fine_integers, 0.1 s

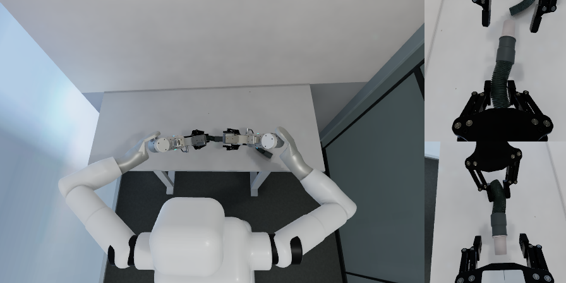R 454 -90 167, 33 67 -66, 91 -4 41, 57. L 471 1 142, 35 -74 -57, -91 -12 -41, 24. Camera 15 -36 1194, 39 1 -92, -1 -100 -1
45450,-9000,16696,-17706,-20120,-11667,5737,47126,66,14176,17499,-18786,12739,2432

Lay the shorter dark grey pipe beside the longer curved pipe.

45784,-8265,16144,-17687,-20147,-11584,5844,47126,66,14175,17483,-18790,12748,1046
